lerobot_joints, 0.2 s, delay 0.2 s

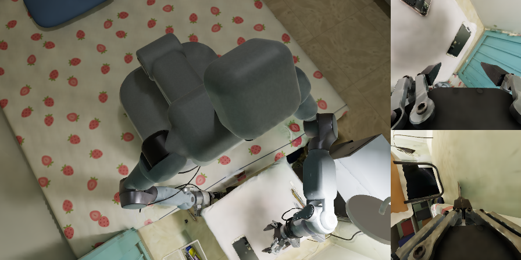R joints -61 57 -33 61 102 -11 -25, 263 -47 60, 37 75 -55, -25 -49 -84, 2. L joints 25 -65 17 -91 -152 17 -70, 472 -62 382, 7 -61 -79, 51 -66 55, 92. Camera 124 -184 1516, -19 12 -98, 54 84 0
{"right_j1.pos": -61.0, "right_j2.pos": 56.8, "right_j3.pos": -32.7, "right_j4.pos": 61.0, "right_j5.pos": 101.6, "right_j6.pos": -11.3, "right_j7.pos": -24.9, "right_grip.pos": 2, "left_j1.pos": 25.0, "left_j2.pos": -64.9, "left_j3.pos": 16.9, "left_j4.pos": -90.5, "left_j5.pos": -151.6, "left_j6.pos": 17.0, "left_j7.pos": -70.2, "left_grip.pos": 90}

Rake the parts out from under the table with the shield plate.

{"right_j1.pos": -61.1, "right_j2.pos": 56.5, "right_j3.pos": -32.6, "right_j4.pos": 61.1, "right_j5.pos": 101.7, "right_j6.pos": -11.2, "right_j7.pos": -24.8, "right_grip.pos": 0, "left_j1.pos": 25.0, "left_j2.pos": -64.9, "left_j3.pos": 16.9, "left_j4.pos": -90.5, "left_j5.pos": -151.6, "left_j6.pos": 17.0, "left_j7.pos": -70.2, "left_grip.pos": 91}
